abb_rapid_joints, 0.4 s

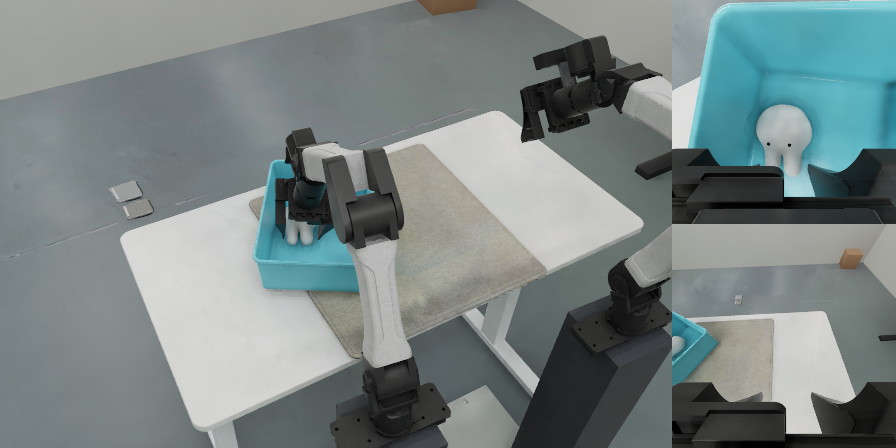R joints 0 72 72 -42 0 -1, 335 -250 229, 74 0 -68, 1 -100 1, 74. L joints -5 118 87 -36 -3 15, 444 234 38, 41 2 -91, -29 -94 -15, 73. Camera -437 547 960, 66 -29 -69, -40 -91 0
T_ROB_R: MoveAbsJ [0.1,72.3,71.9,-42.0,0.3,-0.8], vmax, fine, tool0;
T_ROB_R: g_MoveTo 74.0;
T_ROB_L: MoveAbsJ [-4.9,118.1,87.4,-35.7,-2.9,14.9], vmax, fine, tool0;
T_ROB_L: g_MoveTo 72.7;

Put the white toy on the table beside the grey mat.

T_ROB_L: MoveAbsJ [-4.6,119.4,87.2,-32.7,-2.3,15.3], vmax, fine, tool0;
